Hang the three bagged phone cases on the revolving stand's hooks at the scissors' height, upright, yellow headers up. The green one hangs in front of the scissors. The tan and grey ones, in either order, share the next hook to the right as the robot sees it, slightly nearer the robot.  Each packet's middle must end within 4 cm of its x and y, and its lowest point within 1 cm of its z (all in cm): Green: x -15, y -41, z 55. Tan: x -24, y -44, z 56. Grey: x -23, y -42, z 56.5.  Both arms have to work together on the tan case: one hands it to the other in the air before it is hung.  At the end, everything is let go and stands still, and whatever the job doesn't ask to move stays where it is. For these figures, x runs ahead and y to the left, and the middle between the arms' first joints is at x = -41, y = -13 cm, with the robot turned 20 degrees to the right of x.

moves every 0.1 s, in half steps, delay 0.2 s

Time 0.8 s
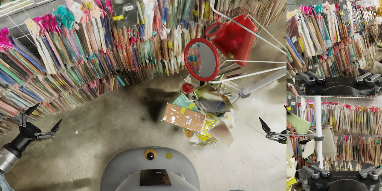C579 R620706281459530586590498544104e597724157 L420711279551533580583507444104e423713144

L576512521499522508500
L545506514500514504500e469484509
L545508512498514504500e467482509
L561516511497518506500
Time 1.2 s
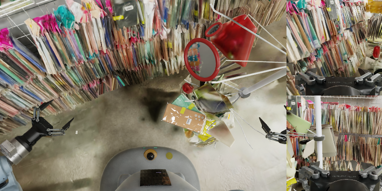C579 R620706281459530586590498544104e597724157 L431713282557536574577509436104e418710145

L577514513497522506500
L547506508498514504500
L547508506498514504500
L561514509499518506500
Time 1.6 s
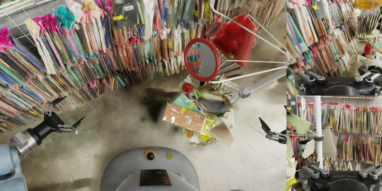C579 R620706281459530586590498544104e597724157 L443715284564540565568511427104e410707149

L575514510499524508500
L547508506500516504500
L547508504498514504500
L561514507499518506500e455476540
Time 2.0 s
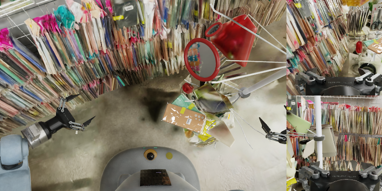C579 R620706281459530586590498544104e597724157 L453717286569543558559512420104e404706155

L575516508499524508500e445472555
L546510502498516504500
L544510500498514504500
L560516503497520506500
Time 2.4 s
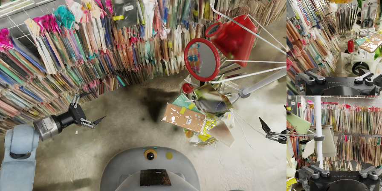C579 R620706281459530586590498544104e597724157 L464720287574547548548514413104e396702163

L572518502497524508500
L570516500499524508500
L572518498499526508500
L568518500497524510500e470480591
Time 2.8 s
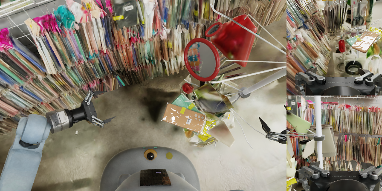C579 R620706281459530586590498544104e597724157 L476723287578551537535514407104e389699175

L566518500497524510500e484494594
L570516498499526510500
L566514498499524508500
L568512498499524506500
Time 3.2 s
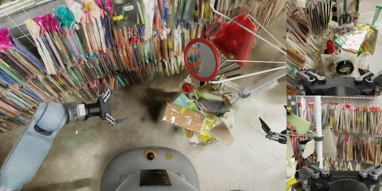C579 R620706281459530586590498544104e597724157 L490727286579557522517514402104e385697192

L570516500497526508500
L562512499499524508500
L562512499499524508500
L560514497497524508500
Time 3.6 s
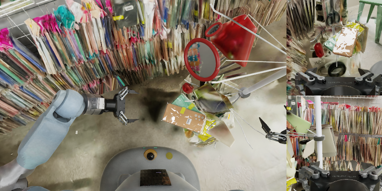C579 R620706281459530586590498544104e597724157 L505731285578562506496513401104e392705213

L556512497497522506500e529496582
L530506501498512504500e506482550
L522508502500510504500
L526508498500512504500
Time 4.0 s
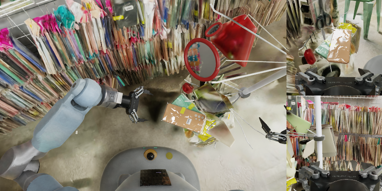C579 R620706281459530586590498544104e597724157 L515733284575566494482511402104e398707227

L528506498498512504500
L522506500498510504500e507480538
L518506500500506502500e499474532
L512506501500506502500
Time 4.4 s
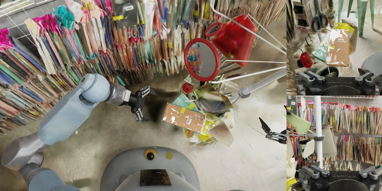C579 R620706281459530586590498544104e597724157 L520734284573567488475510404104e400706233

L508504499
L510502499500504502500
L510504499500504502500e500478522
L510504499498504502500e498474524
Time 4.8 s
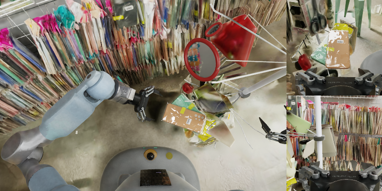C579 R620706281459530586590498544104e597724157 L522735284572568486472510405104e401703238

L504506502
L504502502
hold
hold
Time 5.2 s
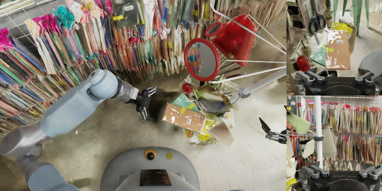C579 R620706281459530586590498544104e597724157 L524735284571569484470509405104e401700241

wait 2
L518518494
L531534489
L533536483498502500500
L525530488496502502495
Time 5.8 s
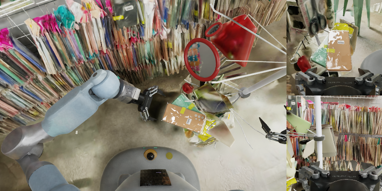C579 R620706281459530586590498544104e597724157 L526737284571569485470510405104e402701242

L521526492498500502495e511504509
L518522494
L513516493
L512512495
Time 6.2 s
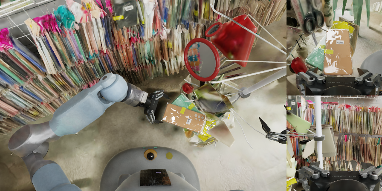C579 R620706281459530586590498544104e597724157 L532743281570569483469508405099e405704243

L506510495
L506510497
L506510497
L508510495
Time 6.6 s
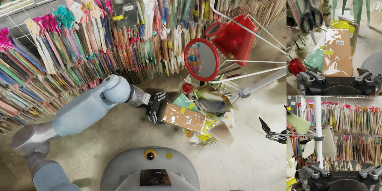C579 R620706281459530586590498544104e597724157 L534745281570569484469509405099e406705244

L506510495e499494506
L508510495e499492506
L502506498
L500502500498500500460
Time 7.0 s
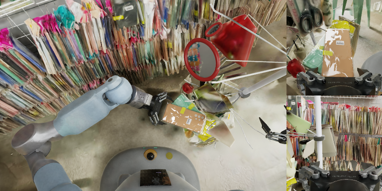C579 R620706281459530586590498544104e597724157 L535746280570569483469508405099e407705244

L500500500500500500460
L500500500500500500468
L500500500500500500477
L500500500500500500477
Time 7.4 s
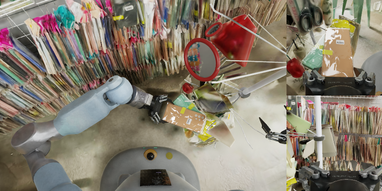C579 R620706281459530586590498544104e597724157 L535747280570569483469508405082e407704245

L500500500500500500477
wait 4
L485500485
L469500471
R482502475500500500490e488470451 L463494469500500496490
R464504451500500500490e465458423 L466486477499498494490
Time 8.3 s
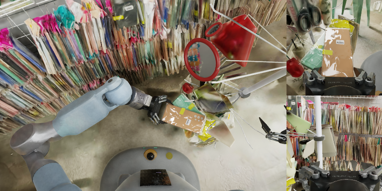C579 R620706281459530586590498544104e596723155 L534747279570570483469508405082e405704243

R456512438498500498493 L464484483501496494490
R457508442498500500489 L463476485501494488490
R453506444500500500491e442452431 L461470487501490484490
R455504444500500500493e443438425 L457472492501488484490
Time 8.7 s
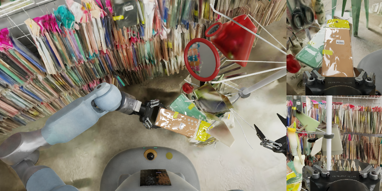C579 R614707272459530586590498544094e589717145 L526744275573566485472509405082e397701234

R447512446498498504490 L465476491502488482490
R444508453501498508492 L471480494502486480490
R444506457501498508494e438442451 L477484492500488480490
R441506463501498512492e454406434 L479488494500488480490
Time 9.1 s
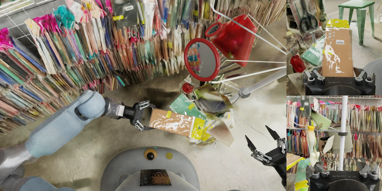C579 R604709261458529586590500544082e576708133 L519739273582556492481514403082e389697221

R435512464499498514493 L484490495500486480490
R433512466499498516495 L483492493500486480490
R431514466499498516492e507348445 L485490493500486480490
R429514468500496518493e511366463 L483492493500486480490
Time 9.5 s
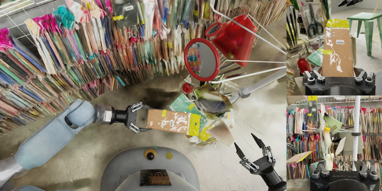C579 R591709254454522586589507545072e568687121 L515735273591541502494517402082e383692209

R427514468500496520495 L483492493500488480490
R429510470502498518493 L483494493498486480490
R431508472502498518494e507422491 L484494497500486480490
R433506474500498518495e514434495 L483494493500488480490
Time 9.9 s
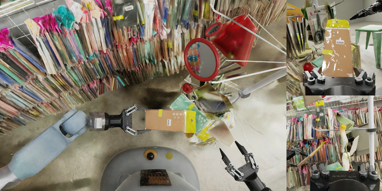C579 R579711248451516586587515547065e568667115 L513733272595529510505518402082e380688202

R430506480502498518495 L490494495500484478490
R427506486501498516500 L495496494500482476490e505512467
R447502493501498512500e522472500 L499502490498488482490e508516473
R450500504501498510500e530478501 L507502491498486478490
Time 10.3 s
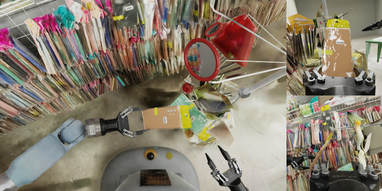C579 R563713243448508585584526549057e569656114 L511730272597511522520517403082e380687196

R437502512501498510500 L515496493502482472490
R429496520503498510500 L523502484499482468490
R436494526503500508500e526508502 L523504486499480470490
R461494517e552490503 L513506491498488482490e529546461
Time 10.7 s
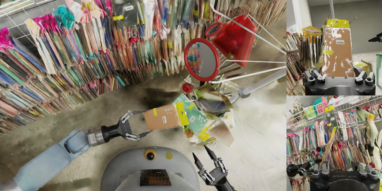C579 R552714245447505584581531550056e572654114 L513729271594493533534513407082e383694190

R461494511 L511504489499490484490e534546457
R459498514500498504500 L508498499500486482490
R461494517503500506500e539514505 L511502493500488480490
R479496510e561500509 L506502495501492488490
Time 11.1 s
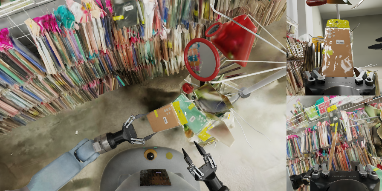C579 R544713248446503584581532550056e576654114 L516729269589481541543508410082e389702184

R478496504 L506504495499494492490e531528463
R478500506500498502500 L506500495499494490490e536530457
R479498510e545510510 L504500498499492490490
R483498508500500504500e561504513 L502502498501494492490
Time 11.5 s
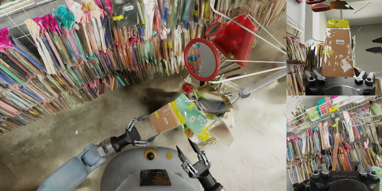C579 R539713250446502584580533550056e583656116 L518729268584472546549503413082e396710178

R482496502 L502500500501496494490
R486498503 L502502498500496496490e531518465
R488498505e531506509 L502500496499496494490e536520457
R490498505e537506511 L500500498499496494490
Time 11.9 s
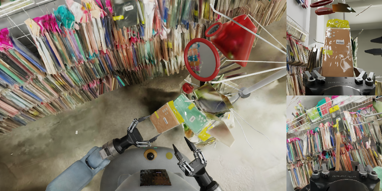C579 R536713251446501584579534550056e589658117 L519729268582468548551502414082e400713174

R486496503 L498500500500496496490
R492496505 L500500500e528512471
R496498502 Le524510476
Re512504505 L496500502
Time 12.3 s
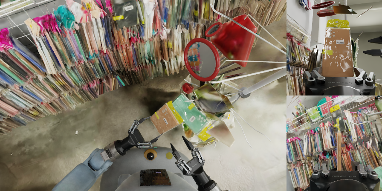C579 R534713252446501584579534550056e593658118 L519729268580466550553500415082e405716169

Re514502505 L496500502
hold
hold
hold
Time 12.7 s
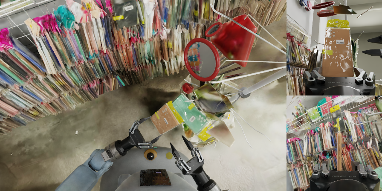C579 R534713253446501584579535550056e594659119 L519729268579466550553500415082e408717166

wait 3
R486498525502500502488
R474498546502500502488
R478492542502500502491
R481490536502500502488e521550516
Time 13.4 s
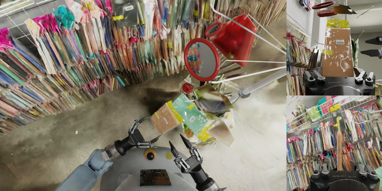C579 R532713255446501584579535551050e595663119 L519729268579466550554500416082e407717166

R483494534502500502489e528550520
R480494528502498502492
R486496523
R491496515
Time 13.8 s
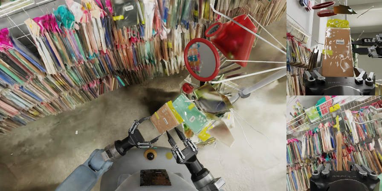C579 R528713263446499584579535551035e597675122 L519729268579466550554500416082e407717166

R493496513502500500494e515516511
R493498513500502500494e517516513
R491498509
R493498507
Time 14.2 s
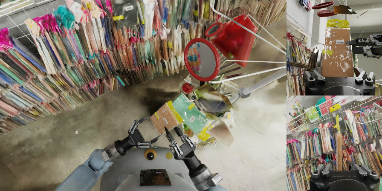C579 R527712266446499584579535551030e598680124 L519729268579466550554500416082e407717166

R495498508
R495498510
R495498510e509518509
R497498508e511512509
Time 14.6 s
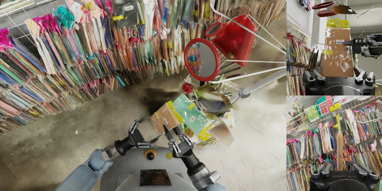C579 R525712268446499584579535551029e599683125 L519729268579466550554500416082e407717166

R496498502502498500472
R498498500500498500472
R500500500500500500482
R500500500500500500490
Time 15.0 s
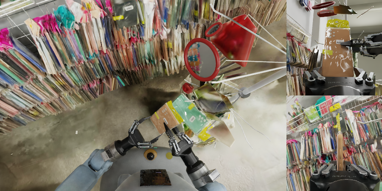C579 R525712269446499584579535551011e600684126 L519729268579466550554500416082e407717166

R500500500500500500490
R500500500500500500490
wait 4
L500500500500500498522
L500500500500500498522
L500502498500500500519
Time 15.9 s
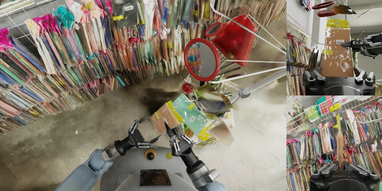C579 R525712269446499584579534551011e600684126 L519729268579466551554500416084e407717166

L502500498502500500506
hold
hold
hold
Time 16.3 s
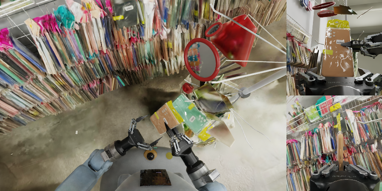C579 R525712269446499584579534551011e600684126 L519729268579465551554500416103e407716166

L477510486500502502500
L452520474500504504500
L456524478499504506500e503482462
R512496473496490502490 L467516495501504508500
R523494444495482506490 L472508504501508512500
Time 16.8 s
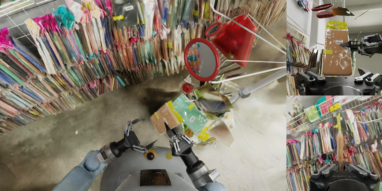C579 R525712269446499584579534551011e603681127 L513732264581467548551502414103e405713164

R528494431492478505490 L470510507503510516500
R534498435492478505490 L475502514506516520500e491494507
R541496438492480505490 L480502522506520524500e495502512
R531504459494486501490 L480492526505510516500
